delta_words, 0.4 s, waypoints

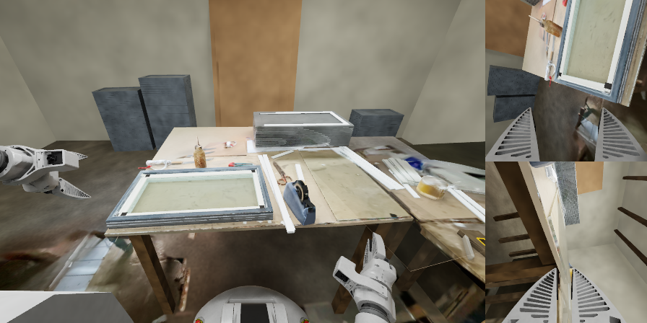R 422 549 417, 52 6 85, 16 -99 -3, 26. L -504 352 507, -6 67 74, 22 73 -64, 119. Base. Camera 573, -1 51 86, 100 1 0

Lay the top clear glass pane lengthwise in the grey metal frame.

R right 12 down 15 away 20 tipnear 1 tipright 8 open 1 L left 1 away 1 tipaway 0 B500500500
